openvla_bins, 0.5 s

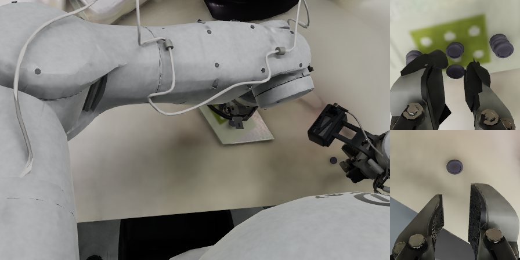R 291 59 877, -20 14 97, 61 -76 23, 19. L 54 -49 842, -19 14 97, 36 93 -6, 12. Camera 842, 20 -14 -97

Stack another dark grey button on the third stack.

121 127 142 128 128 128 41 129 128 131 128 128 128 19
